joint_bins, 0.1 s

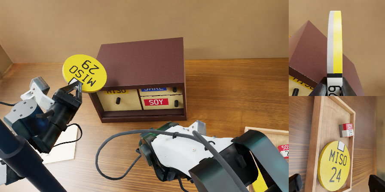R joints 41 79 40 -63 57 33, 216 -248 122, 47 -70 -54, 2 -60 80, 64. L joints -29 54 21 32 -24 -50, 326 147 263, 100 -8 -1, -4 -63 78, 12. Camera -116 -201 700, 66 24 -71, 18 -97 -16

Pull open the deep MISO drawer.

131 128 130 137 124 131 172 137 119 131 111 144 139 0
